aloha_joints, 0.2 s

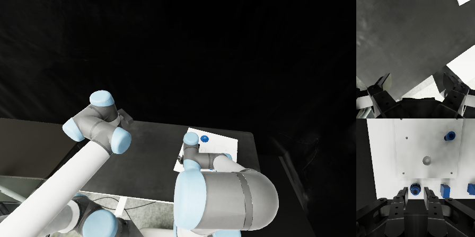R joints -179 -90 138 -138 -90 17, 359 -109 49, -1 0 -100, -27 -96 0, 27. L joints -204 -117 115 -90 -89 18, 336 247 307, 3 0 -100, -68 -74 -2, 85. Camera -127 -43 964, 70 1 -71, 3 -100 3
[-3.569, -2.035, 2.015, -1.570, -1.558, 0.313, 1.00, -3.121, -1.565, 2.407, -2.405, -1.573, 0.290, 0.32]

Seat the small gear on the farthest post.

[-3.569, -2.035, 2.015, -1.570, -1.558, 0.313, 1.00, -3.119, -1.536, 2.417, -2.444, -1.573, 0.293, 0.32]
